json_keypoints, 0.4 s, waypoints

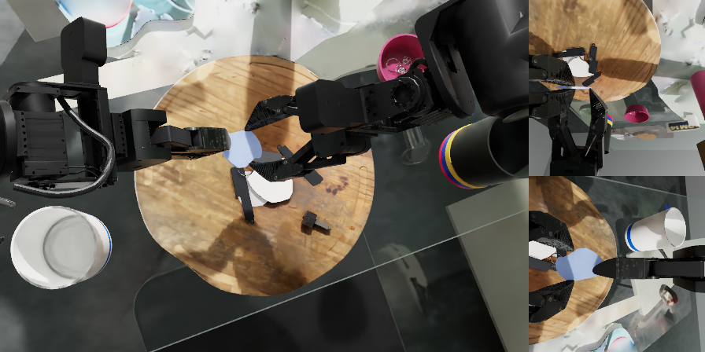R 298 10 134, 13 63 -77, 98 -19 1, 45. L 309 50 160, -14 -76 -64, -12 -63 77, 3. Camera 203 141 867, 7 -18 -98, -32 -94 15
{"right": {"points": [282.8, -65.7, 226.3, 266.0, 16.0, 134.1, 329.7, 3.8, 134.5]}, "left": {"points": [325.1, 141.0, 237.1, 307.1, 43.1, 169.0, 309.9, 57.6, 151.4]}}

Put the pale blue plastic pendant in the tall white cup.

{"right": {"points": [282.8, -65.6, 226.4, 260.0, 17.2, 134.1, 335.7, 2.6, 134.5]}, "left": {"points": [324.7, 141.4, 236.9, 306.8, 44.5, 167.7, 309.3, 57.1, 152.4]}}
